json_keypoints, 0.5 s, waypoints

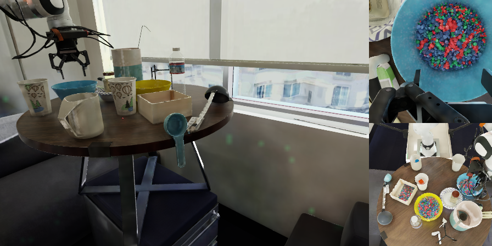R 556 313 90, 0 -9 -100, -91 42 -4, 80. Camera 55 -603 234, 76 54 -36, 57 -82 -3
{"arm": {"points": [555.7, 324.0, 209.9, 600.9, 292.4, 92.2, 510.2, 334.5, 88.6]}}

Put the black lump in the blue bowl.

{"arm": {"points": [588.9, 391.6, 186.5, 632.0, 358.0, 67.0, 536.0, 405.7, 67.1]}}
